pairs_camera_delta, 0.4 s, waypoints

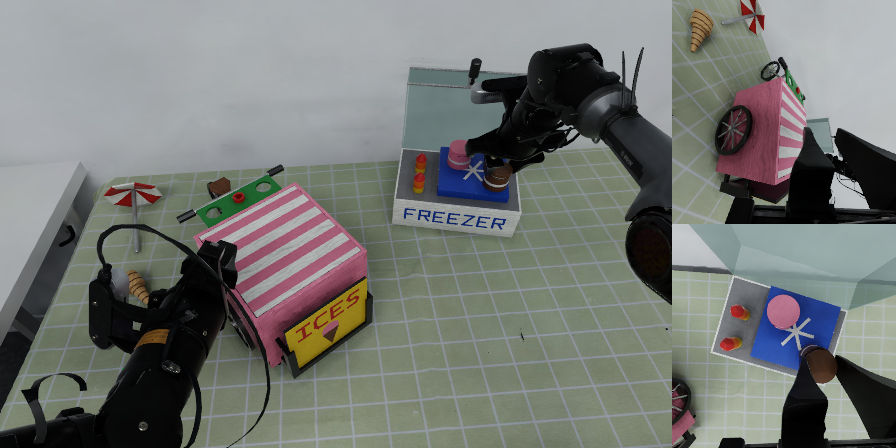R 268 -94 708, 0 36 93, 99 -10 4, 39. L -130 45 496, 10 -51 86, 32 -80 -51, 32. Camera 606, -5 -66 -75

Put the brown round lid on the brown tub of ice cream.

R: position x=-2 y=-1 z=+3 rotation rx=+5.5 ry=-0.7 rz=-0.1 grip=-5 | L: position x=+0 y=+0 z=-1 rotation rx=+0.2 ry=+0.1 rz=+0.0 grip=+1
